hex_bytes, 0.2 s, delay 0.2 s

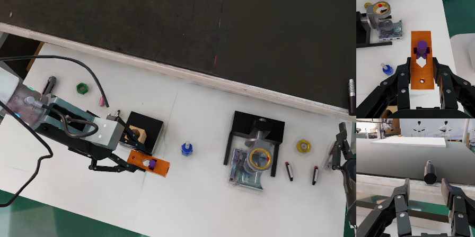R 441 680 230, 7 0 100, 100 -2 -7, 47. L -79 627 133, 68 70 -22, -33 2 -95, 32. Camera 931, 0 94 35, 100 0 0

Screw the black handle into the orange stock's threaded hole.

7F182C80D7E580480E81D7FB80D7FD800800800FFF
